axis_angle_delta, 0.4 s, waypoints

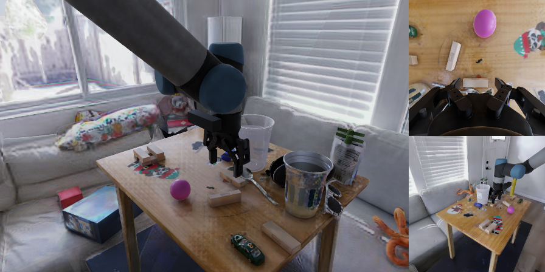R 583 -63 46, 0 0 -100, 12 99 0, 85. Camera 126 -455 388, 65 66 -39, 71 -71 -2

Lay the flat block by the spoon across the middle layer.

position: 1.4 -0.8 -2.0; rotation: -0.15 0.29 -0.94 1.6; gripper: 8.5
